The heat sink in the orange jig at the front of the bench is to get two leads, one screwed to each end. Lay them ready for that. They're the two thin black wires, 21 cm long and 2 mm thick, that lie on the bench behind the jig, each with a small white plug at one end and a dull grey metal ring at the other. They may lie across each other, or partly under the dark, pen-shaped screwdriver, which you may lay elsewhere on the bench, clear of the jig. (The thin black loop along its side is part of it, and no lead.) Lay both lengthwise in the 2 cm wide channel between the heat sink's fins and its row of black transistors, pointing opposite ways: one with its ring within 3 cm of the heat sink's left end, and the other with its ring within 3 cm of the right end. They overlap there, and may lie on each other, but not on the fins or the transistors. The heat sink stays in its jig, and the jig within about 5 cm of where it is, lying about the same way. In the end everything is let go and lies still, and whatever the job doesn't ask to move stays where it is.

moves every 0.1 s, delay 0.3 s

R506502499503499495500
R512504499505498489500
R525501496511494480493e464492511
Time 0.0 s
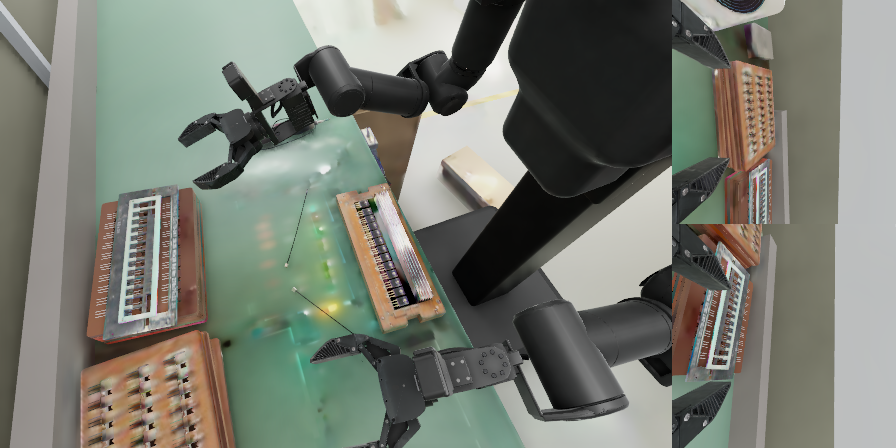C559 R424631357414526456455499589108e558629414 L490634256405526482481498598108e631625291

R534503496515492473493e441485503
R540497499520490470487
R525495496514493482490e430462533
R537503503520490474494e415441539
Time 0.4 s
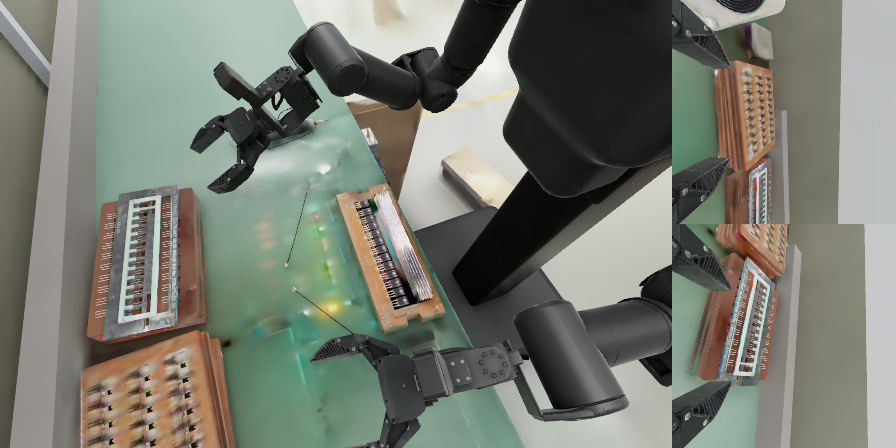C559 R433636356425550456450501587106e551627415 L490634256405526482481498598108e631625291

R552506505528484466488e403416541
R565507507534480459490e394392535
R576509517543475456478e392377520
R582512533550472453482e397367498
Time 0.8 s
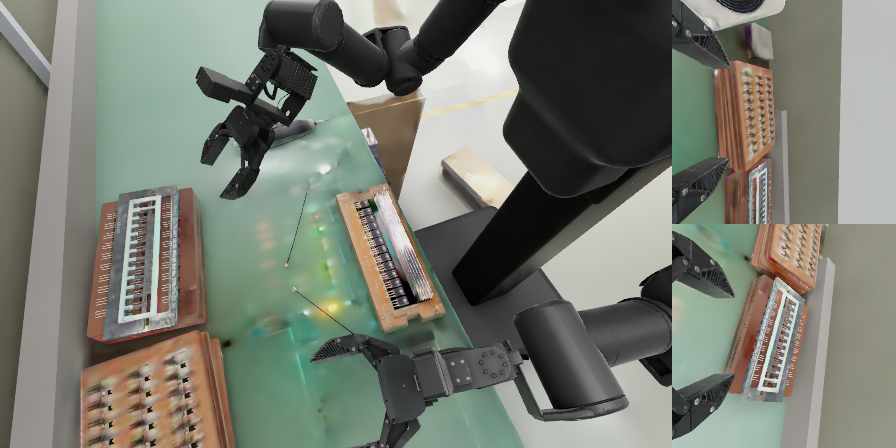C559 R441638351441569458444502583094e532618420 L490634256405526482481498598108e631625291

R578517548555466460465e408365483
R568518561556460468473e419351472
R540516568548459481463e440361477
R521515568538459491475e460383485
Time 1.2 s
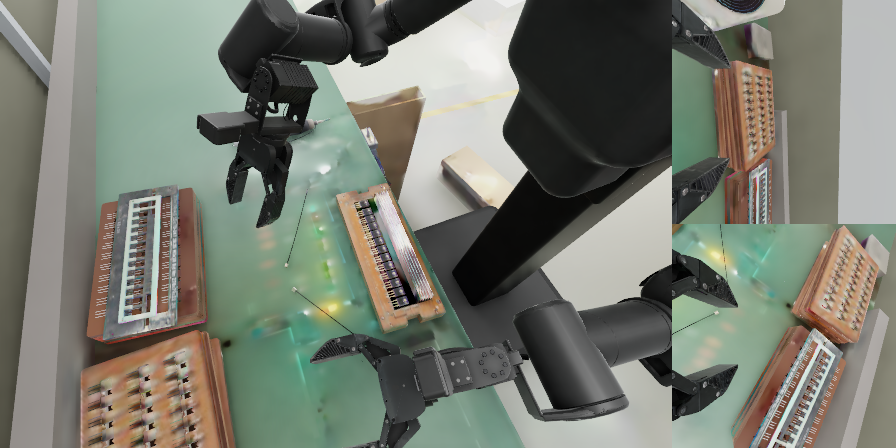C559 R462642336473588460423504563071e512601422 L490634256405526482481498598108e631625291

R503514566529471496472e477413493
R497514554520482498482e488441498
R494508537512491499489e495465500
R494501515505498501500
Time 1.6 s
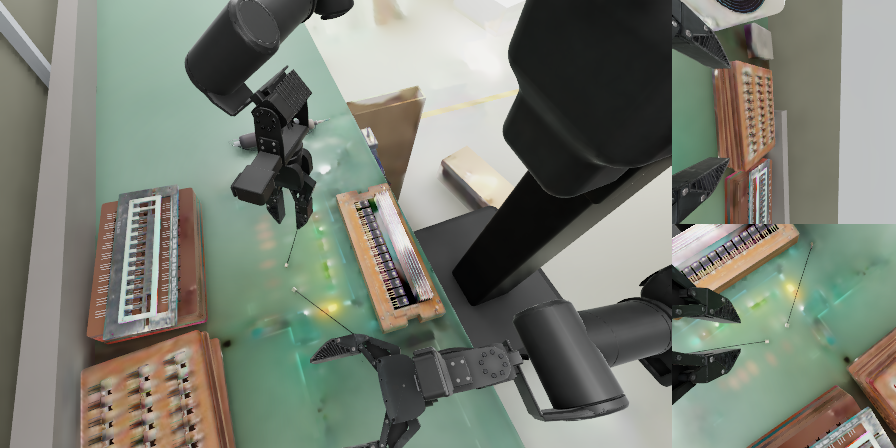C559 R478649341499599486404503527032e496574416 L490634256405526482481498598108e631625291

R498499501
hold
hold
hold
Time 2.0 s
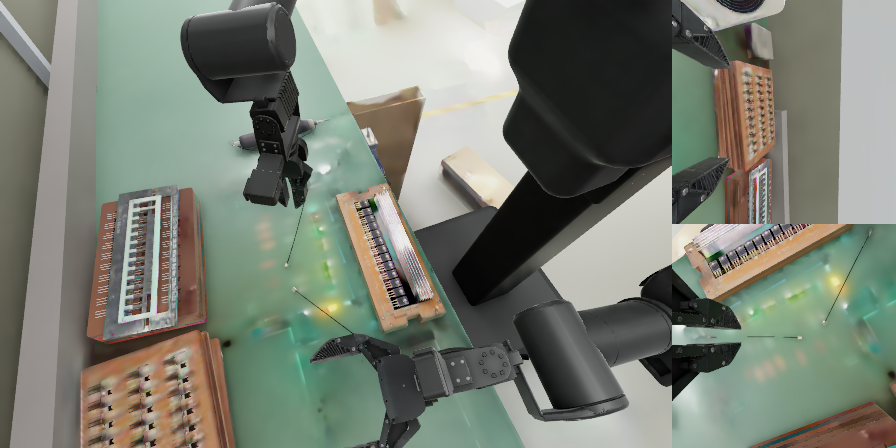C559 R477652352501600500401501516018e493561416 L490634256405526482481498598108e631625291

R501513502
R502526503
R505534505
R505533505e501504500
R506533505e500501499
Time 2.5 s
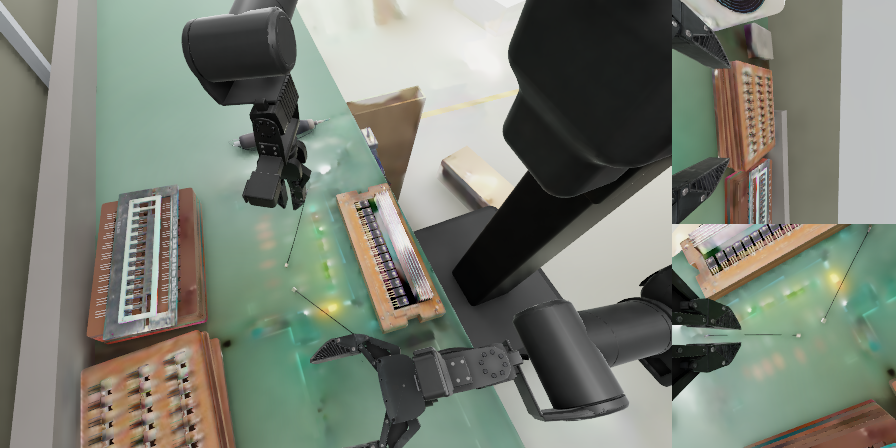C559 R476654352500600500401500517018e493562415 L490634256405526482481498598108e631625291

R503532507
R502531505
R504531503
R503524501
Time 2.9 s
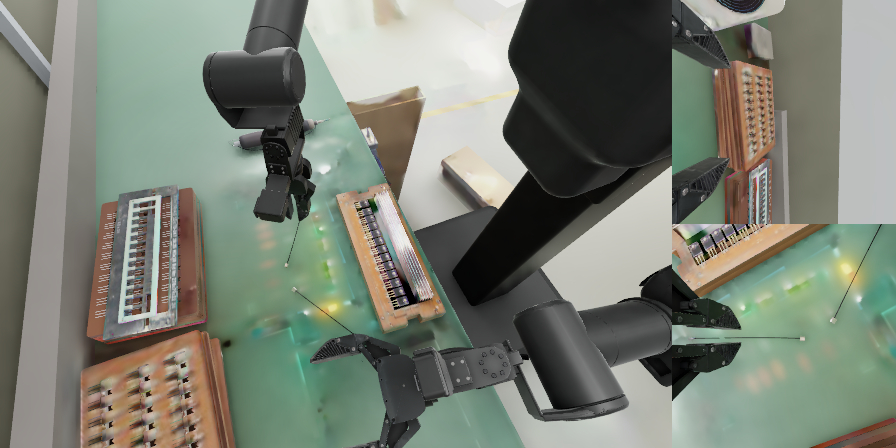C559 R477667354500600500401500517018e493565415 L490634256405526482481498598108e631625291

R503518501
R501511500
R502508501e499498497
R501505500e499496497
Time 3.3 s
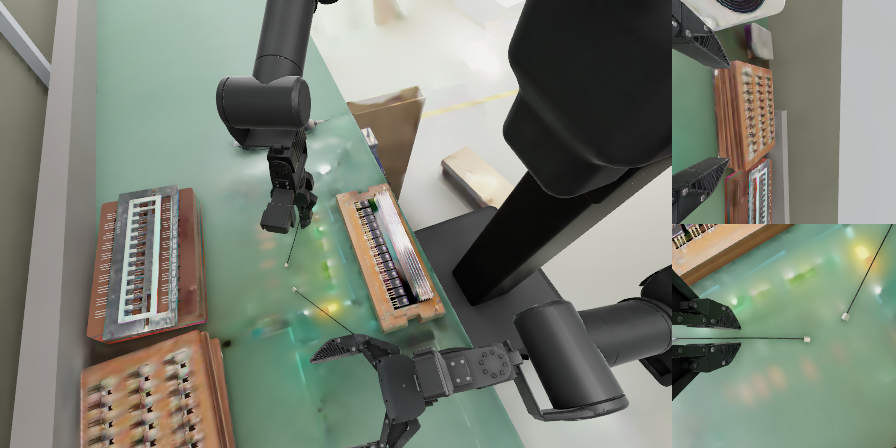C559 R478677355500600500401500517018e494569414 L490634256405526482481498598108e631625291

R499503501
R500502501500500500482
R500502501500500500483
R501502501500500500489
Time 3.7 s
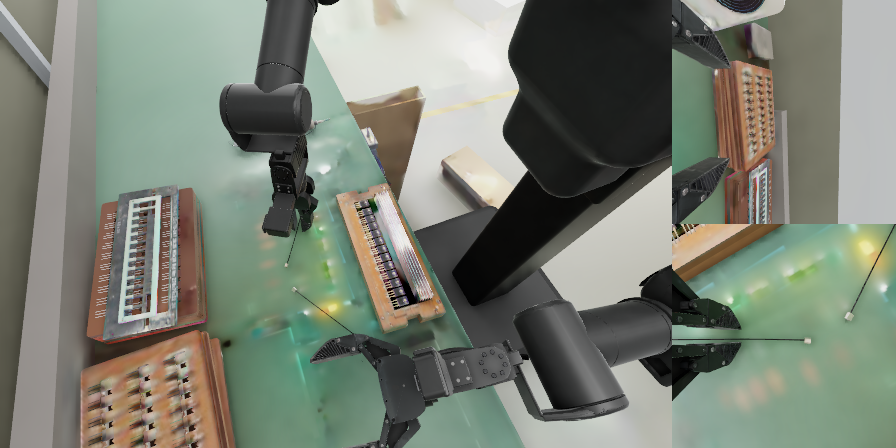C559 R478680355501600500401501517018e494570413 L490634256405526482481498598108e631625291

R501502502
R501502502
R501502502
R501493501
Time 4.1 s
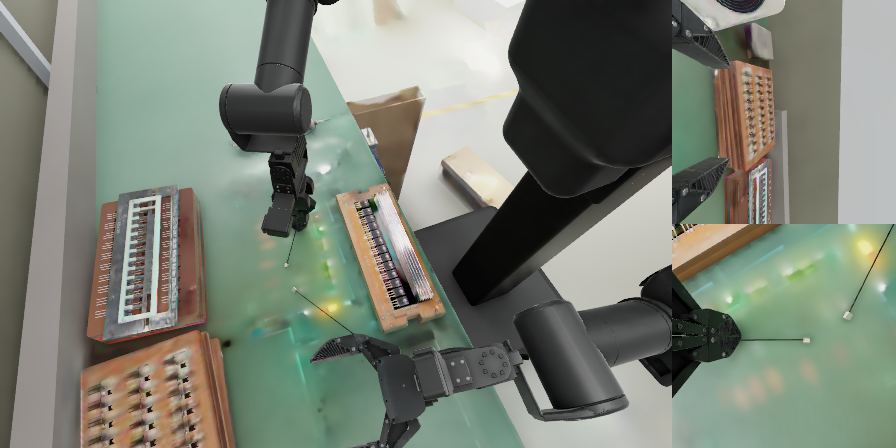C559 R478680354501600500401501516000e494569413 L490634256405526482481498598108e631625291

R501484501
R504462498499494495500
R507447496498488489500
R523452491499482485500
R541465489500479483500
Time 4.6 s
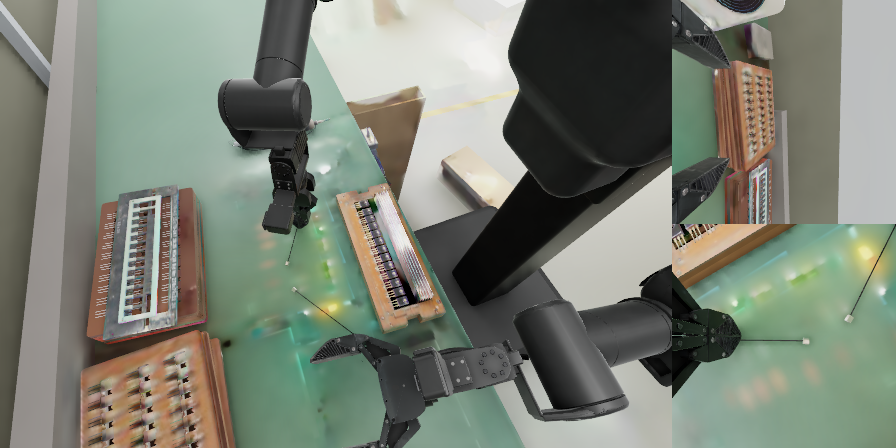C559 R480676355503600501401503515000e494567414 L490634256405526482481498598108e631625291

R555481485501481485500
R557491485501486489500
R563497484501489490500
R563498484502490491500
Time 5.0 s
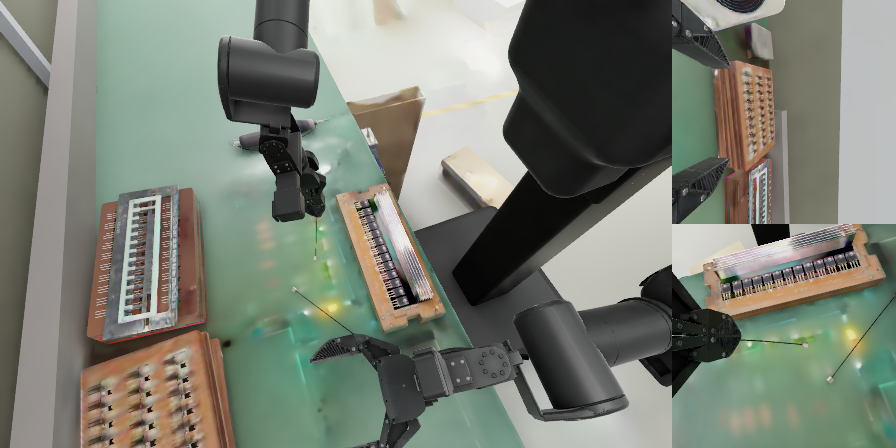C559 R492660352526597503404526491000e492556412 L490634256405526482481498598108e631625291

R557498485501491493500
R551499486501493495500
R535499491501496497500e501500480
R522499493500497498500e501494485
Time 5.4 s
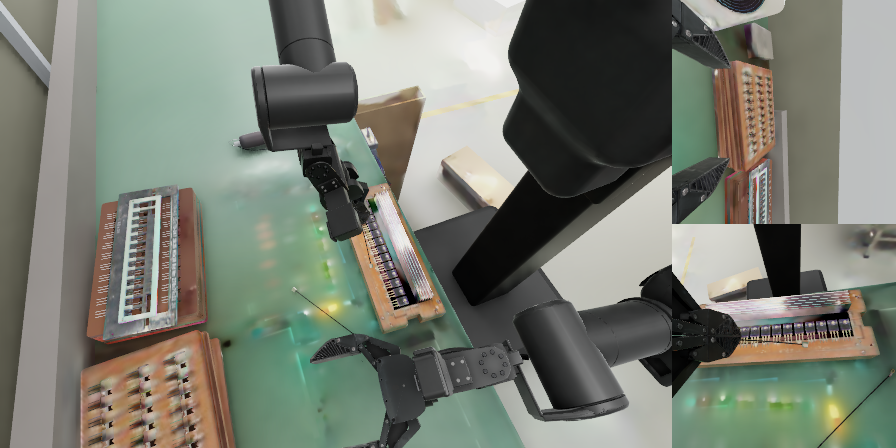C559 R516658346537592510410539478000e492556403 L490634256405526482481498598108e631625291

R506500497
R502500499
hold
hold
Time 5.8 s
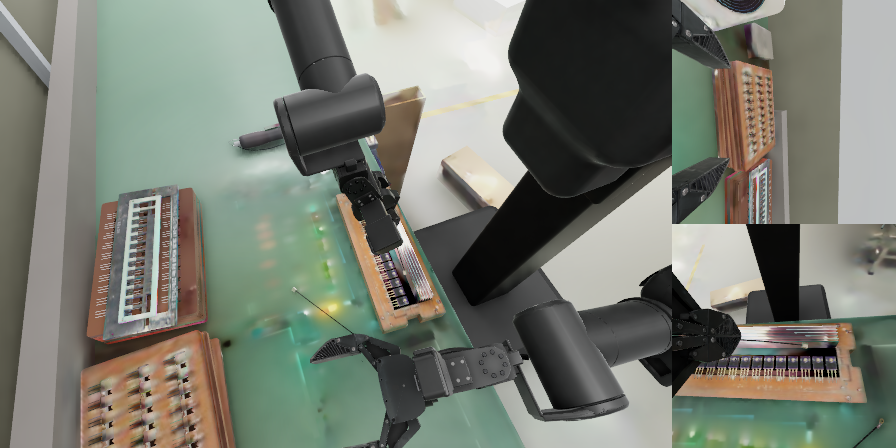C559 R529658343540591513413542474000e492557396 L490634256405526482481498598108e631625291

hold
R500505499
R501510499
R502517500
R501520500
R501517501
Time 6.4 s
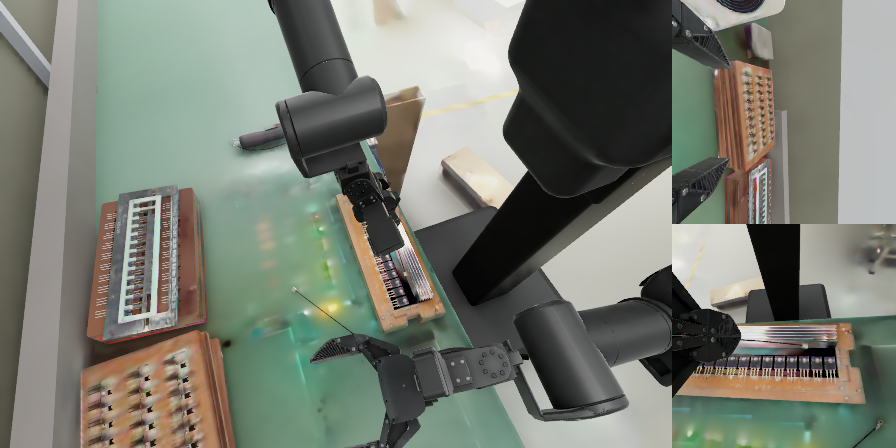C559 R529660342540591513413542473000e492558396 L490634256405526482481498598108e631625291

R501513501
R501508500
R501505500
R501503500500499499514
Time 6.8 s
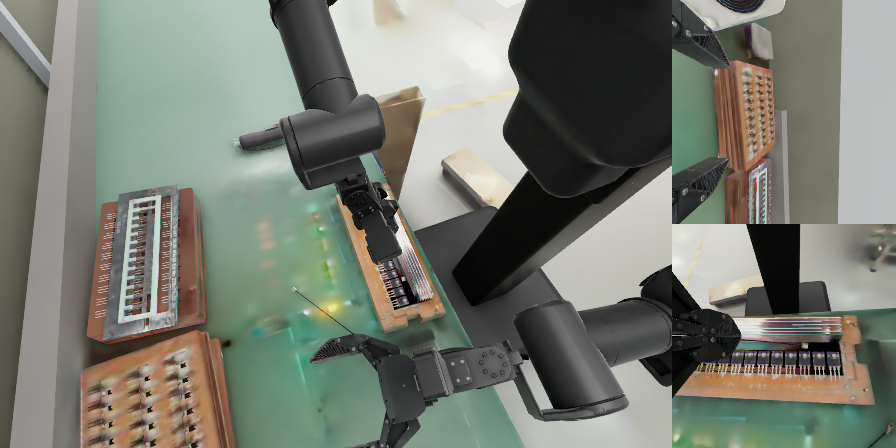C559 R529666342540591513413542473000e493562395 L490634256405526482481498598108e631625291

R501502500500499499512
R500501500500500500510
hold
hold
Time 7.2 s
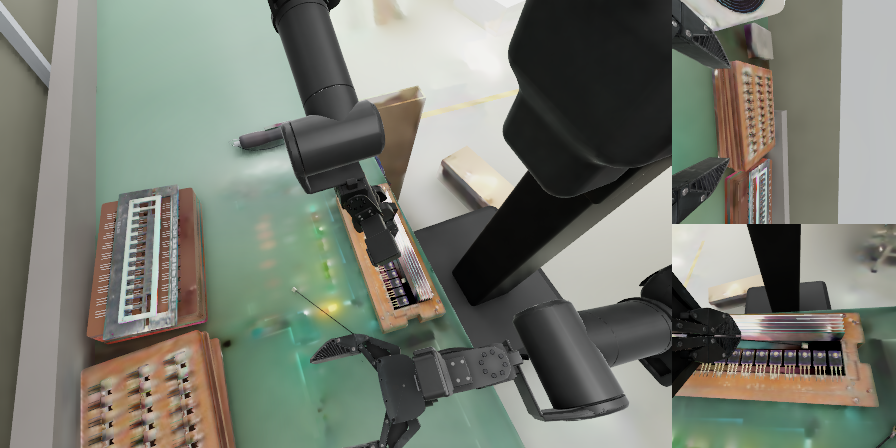C559 R529668342541590513414543472006e493563394 L490634256405526482481498598108e631625291

hold
hold
R497493499
R493486498
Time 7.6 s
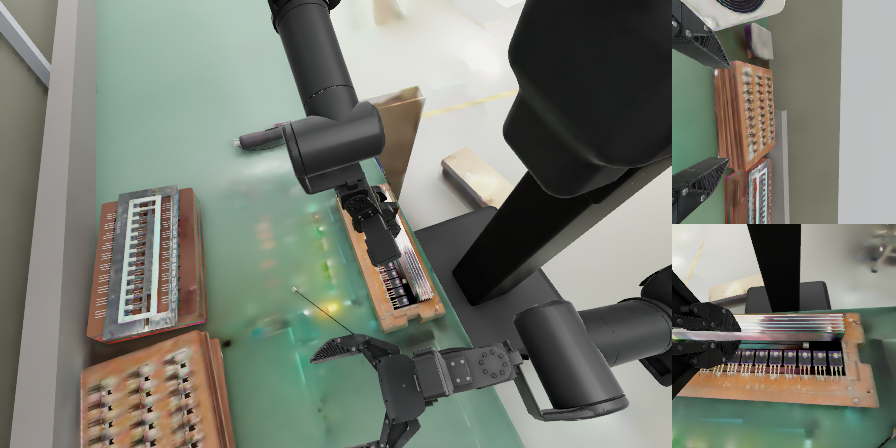C559 R529668342540590513414543472012e493562394 L490634256405526482481498598108e631625291

R487483492497489507500
R484485487494478514500
R481490474492474516500
R474497464491474515500
R470503458492478512505
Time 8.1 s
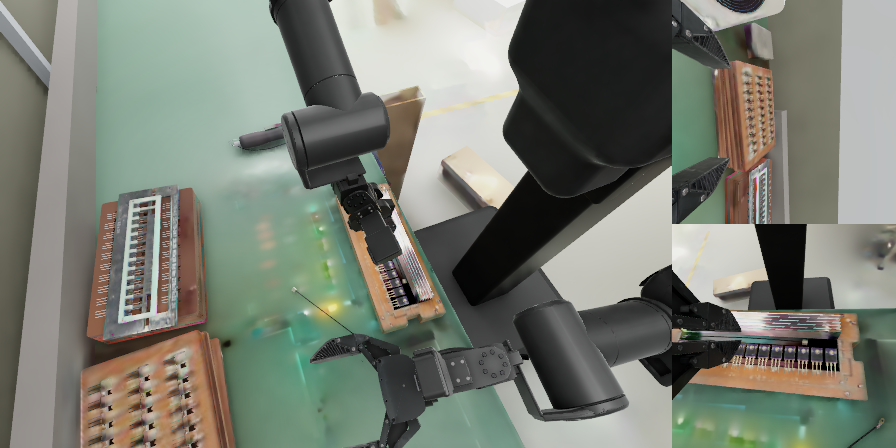C559 R525664340533593514414536463012e493558392 L490634256405526482481498598108e631625291

R470506456494482510505
R468508454494486508500e506507478
R468509453494488506500e506514482
R475510459496491503500
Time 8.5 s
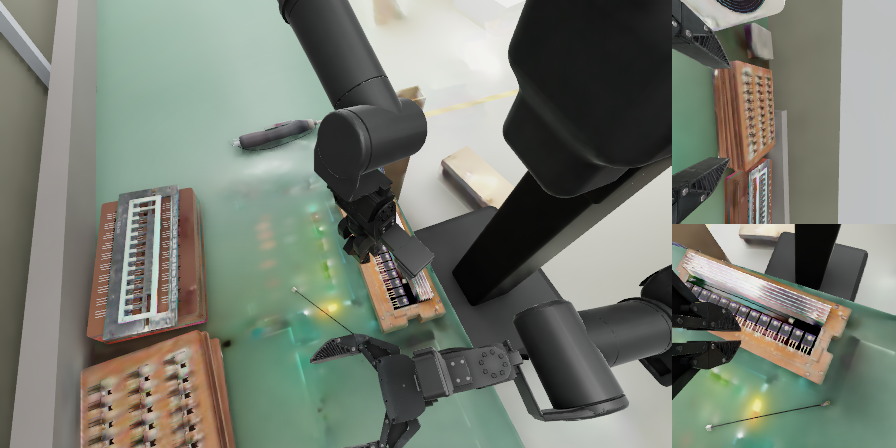C559 R515663325511599509427514433014e495551382 L490634256405526482481498598108e631625291

R478509464497493503500
R484507476498495503500e504515491
R490505486499497502500e501517498
R499504494
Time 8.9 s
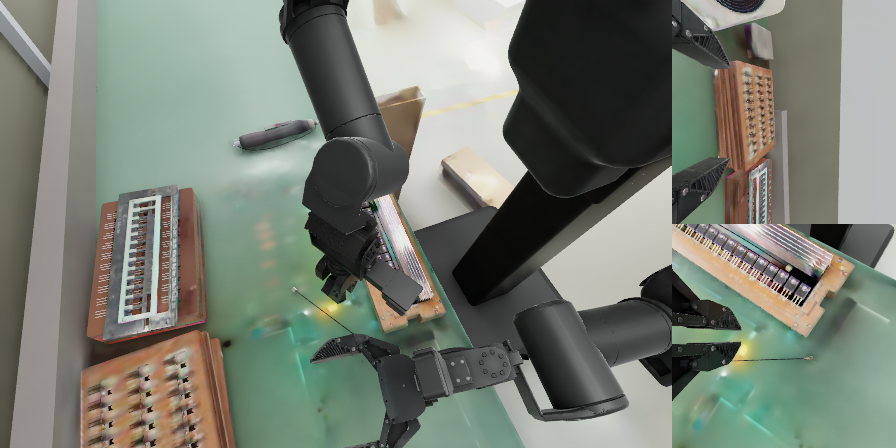C559 R503666306502600503438503421016e498554374 L490634256405526482481498598108e631625291

R500501497
hold
hold
hold
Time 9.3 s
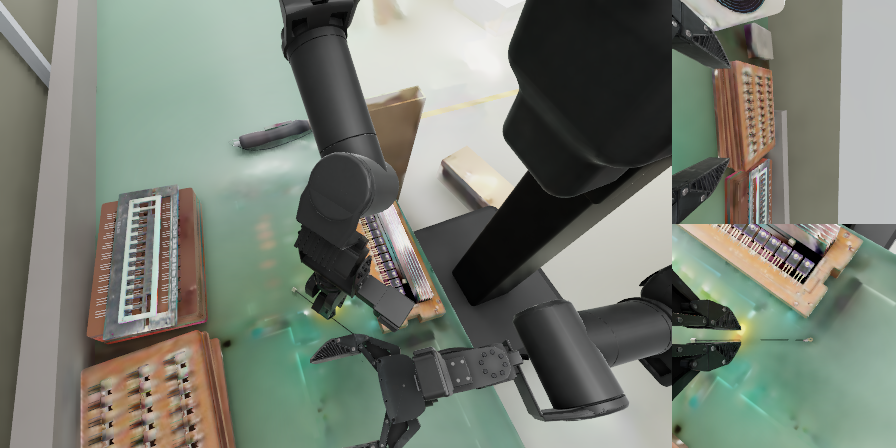C559 R499668301499600501441501419016e499559372 L490634256405526482481498598108e631625291

R501507499
R500514498
R500522500
R500526500e502528503
R501523501e502528506
R504519502
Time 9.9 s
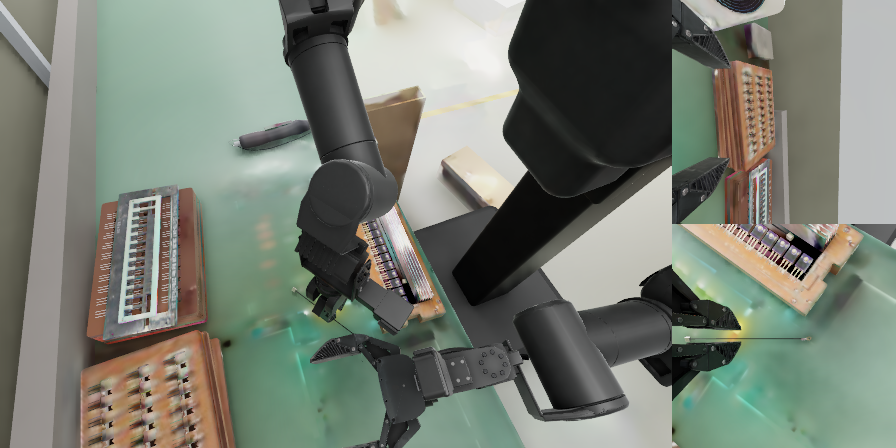C559 R499671300500600501441500419016e499561372 L490634256405526482481498598108e631625291

R501511501
R500507501
R500505501e500511506
R500504501e500513507
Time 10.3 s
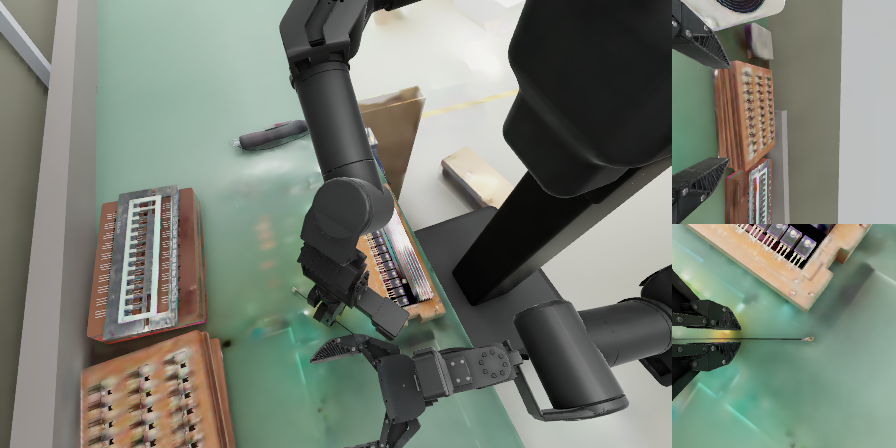C559 R499679300500600501441501419016e500570372 L490634256405526482481498598108e631625291

R502503501499501498484
R502501500499500499484
R501501501500500500490
R501501501
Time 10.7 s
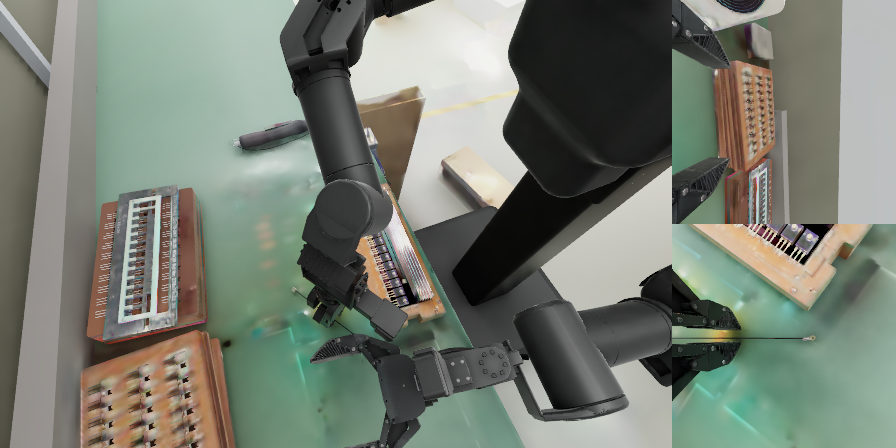C559 R499680300499600501442500419014e501573373 L490634256405526482481498598108e631625291

R500501501
hold
R500492501
R500484501
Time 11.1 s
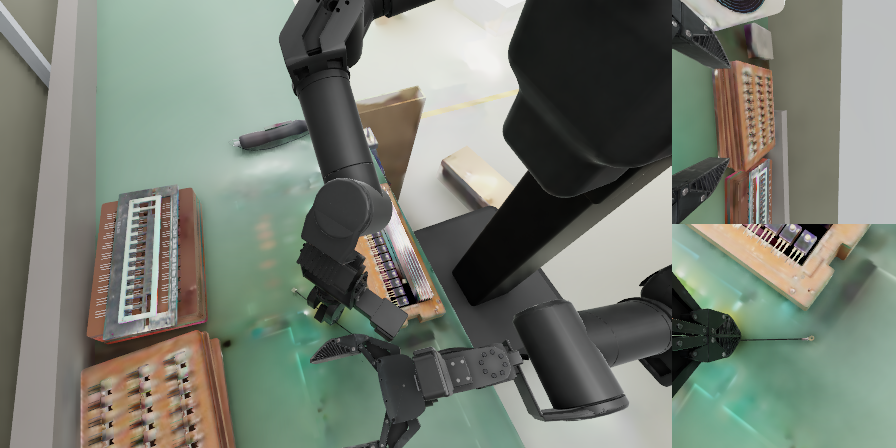C559 R499680300500600500441500419000e500573374 L490634256405526482481498598108e631625291

R500465502503507497500
R502451503507515494500
R510452509509522491500e499490497
R521462517510526488500e500500500
R535479529508525486500
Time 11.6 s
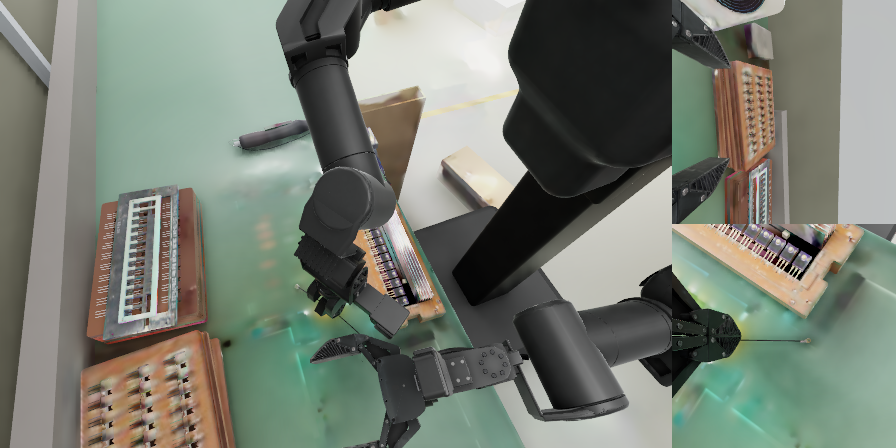C559 R501672303504600506436507423000e499570374 L490634256405526482480498598108e631625291

R541488537506522487500
R544494543505518489500
R544496542503514490500
R541498537502511492500
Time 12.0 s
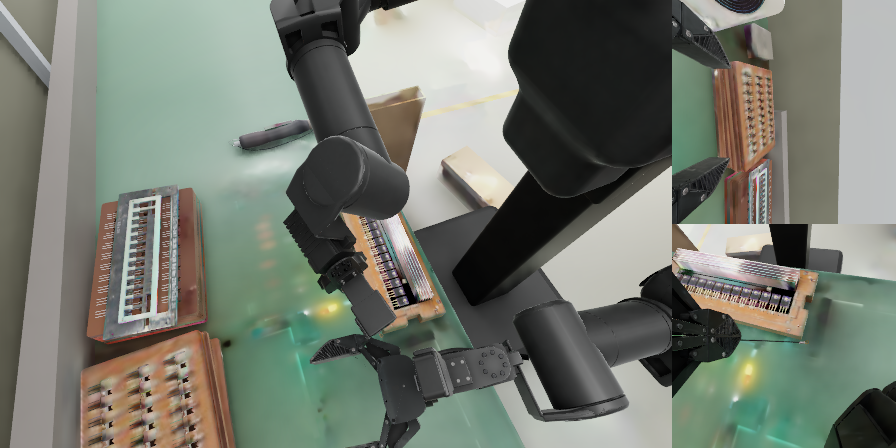C559 R510659313524596515417528452000e499569376 L490634256405526481480498598108e631625291

R531496533501510494500
R521496524501507497500e494493520
R512497516500504498500
R503499506
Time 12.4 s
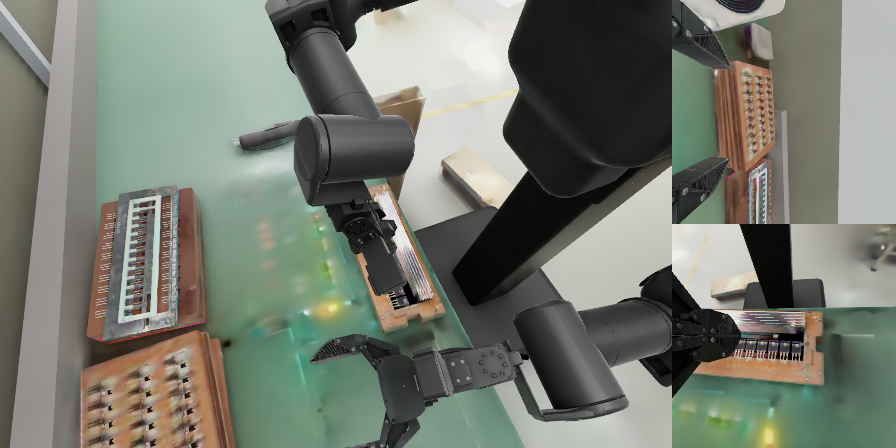C559 R527659329538591514414541470000e496574386 L490634256405526482480498598108e631625291

hold
hold
hold
hold
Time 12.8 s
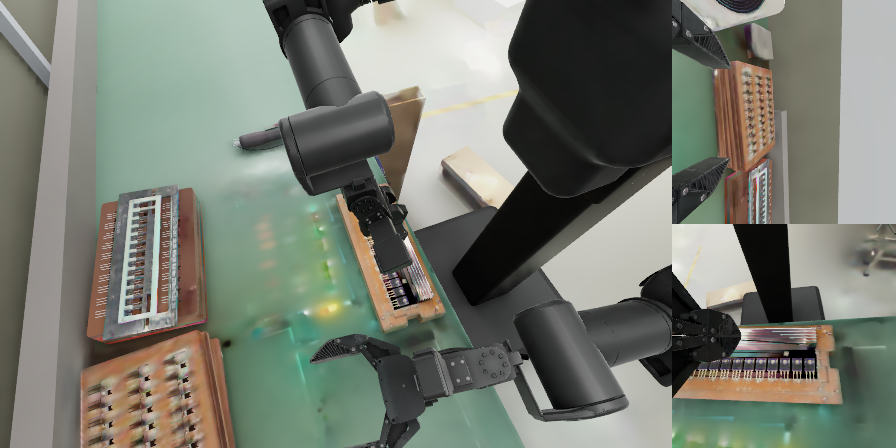C559 R532658335541590513414543474000e495574392 L490634256405526482480498598108e631625291

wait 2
R500505499
R500511499
R501518501
R501521501e499493493
R502518501e498488492
R496514503
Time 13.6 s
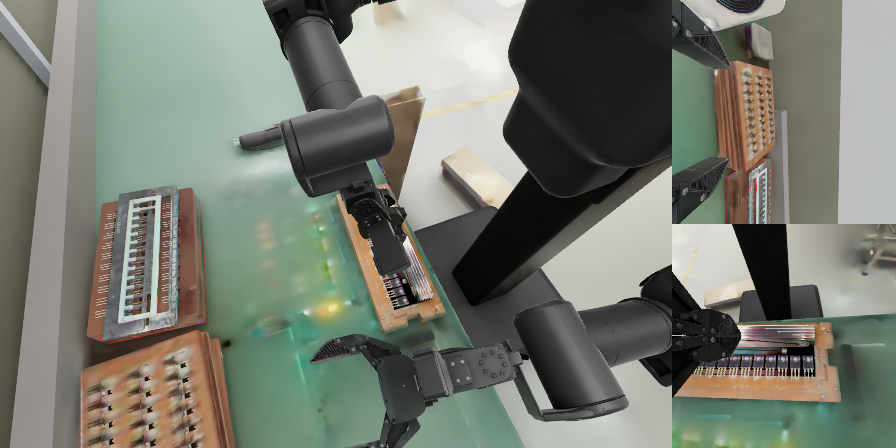C559 R531661334541590512413543474000e495574392 L490634256405526482480498598108e631625291

R497509502
R499505501
R501503501501500500514e499488493
R501502501501500500512e498485492
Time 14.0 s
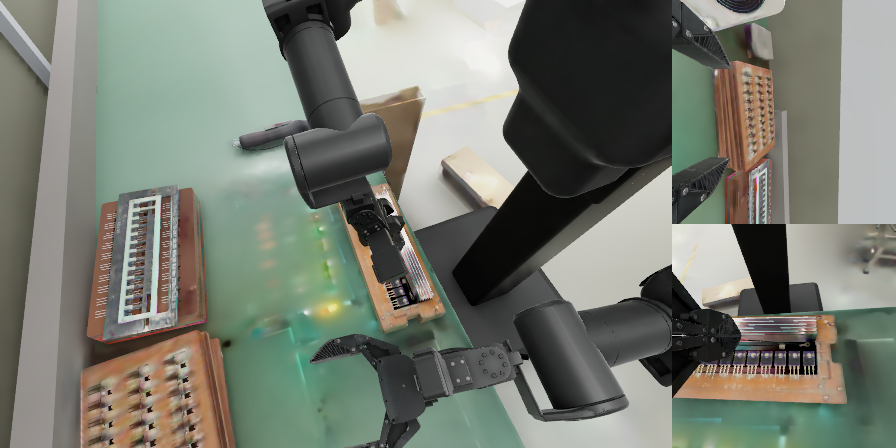C559 R532667334541590512414543474000e495572390 L490634256405526482480498598108e631625291

R495501502501499502510
R497501501
hold
hold
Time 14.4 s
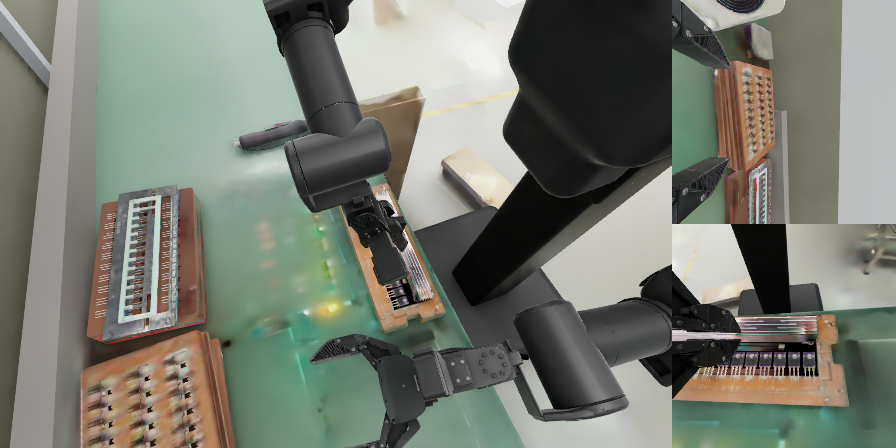C559 R532668334542590512414543474010e495569389 L490634256405526482480498598108e631625291

hold
hold
hold
hold
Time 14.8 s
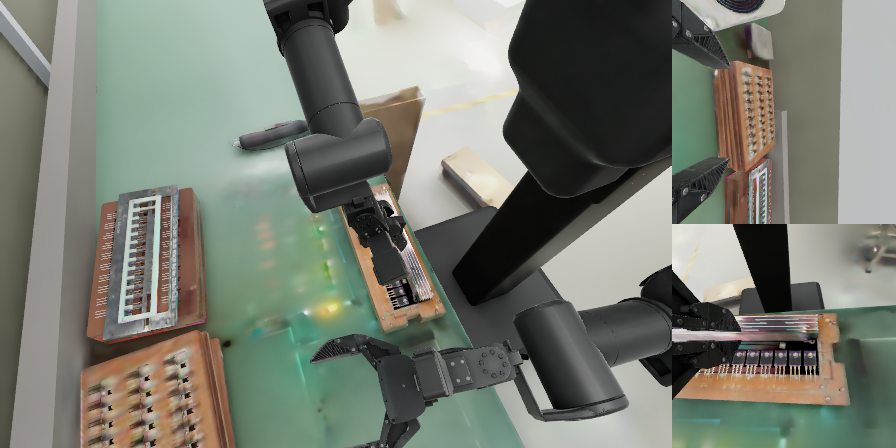C559 R532668335541590513414543474012e495569389 L490634256405526482480498598108e631625291

R496493499
R493486498
R486470496500501500530
R481458495500501500530
R478456493499500501540e497458500
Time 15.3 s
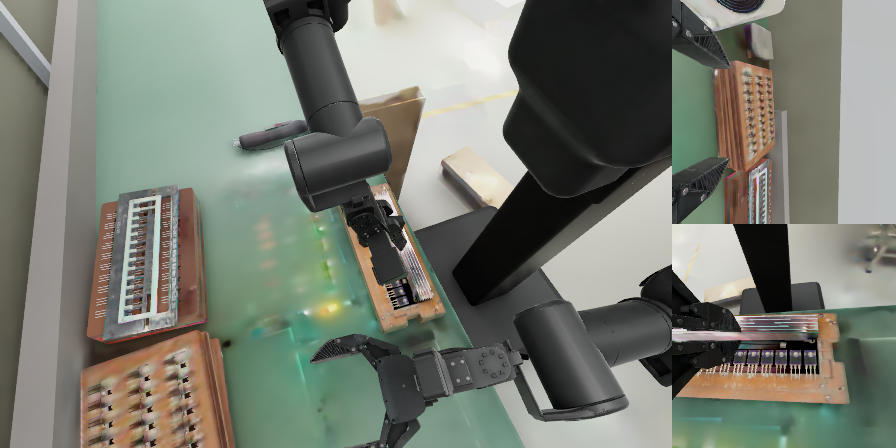C559 R531667334541590513414543474012e494566388 L490634256405526482480498598108e631625291

R479460494499500501538e499458499
R484472497500500502538
R489483498500500502525
R496492500500499500513
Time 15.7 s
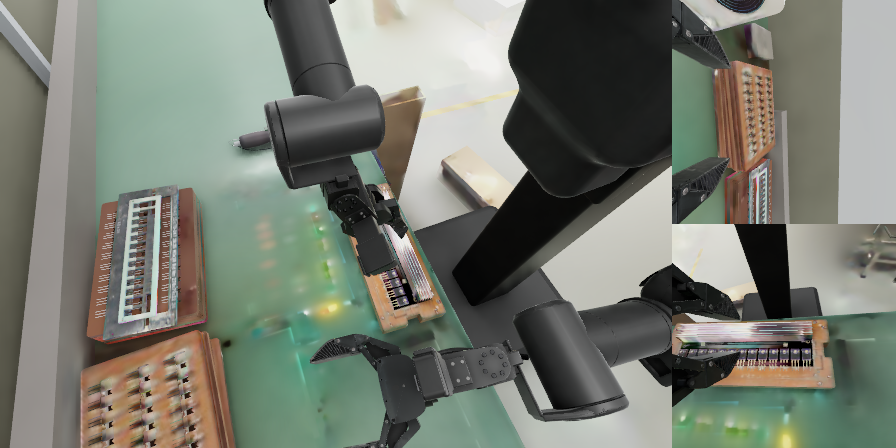C559 R525652332542590513414544474050e493556389 L490634256405526482480498598108e631625291

R498497499e501493498
hold
hold
hold
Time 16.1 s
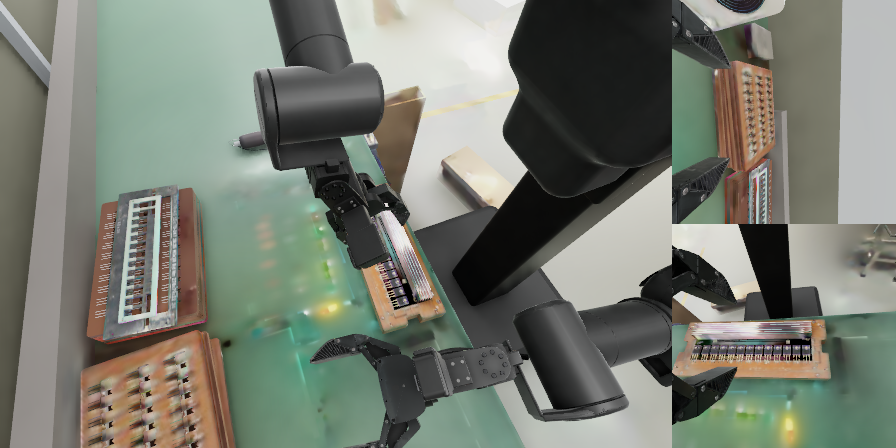C559 R522646331541590512414543474081e493549388 L490634256405526482480498598108e631625291

hold
hold
hold
hold
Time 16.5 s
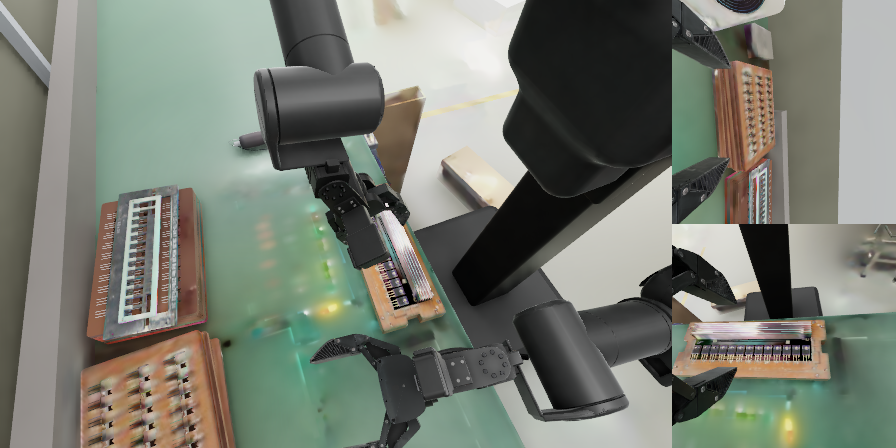C559 R522646331541590513414543474081e494548388 L490634256405526482480498598108e631625291

hold
hold
hold
hold
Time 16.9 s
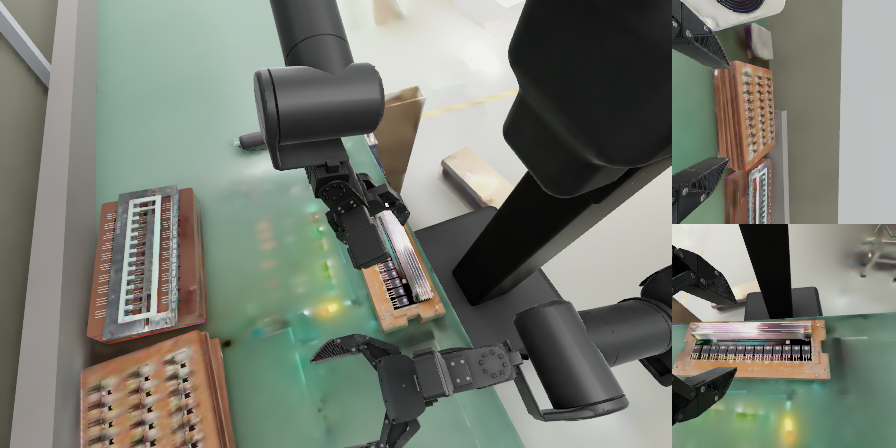C559 R522646331541590513414543474081e494548388 L490634256405526482480498598108e631625291

hold
hold
hold
hold
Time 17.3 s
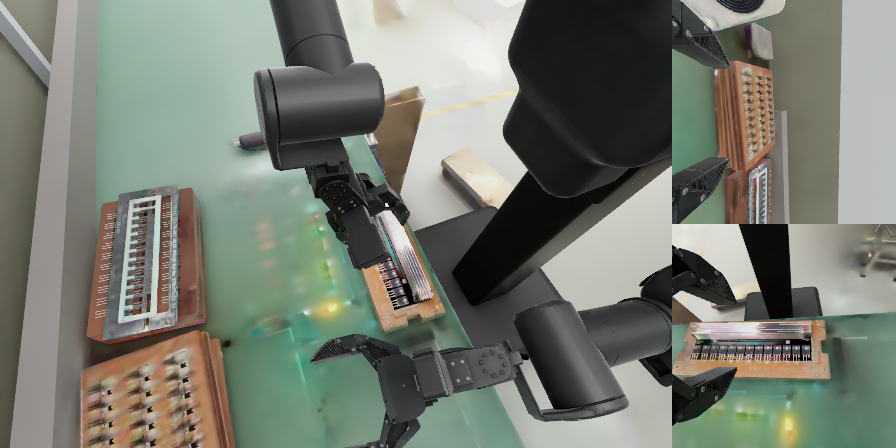C559 R522646331541590513414543474081e494548388 L490634256405526482480498598108e631625291

done
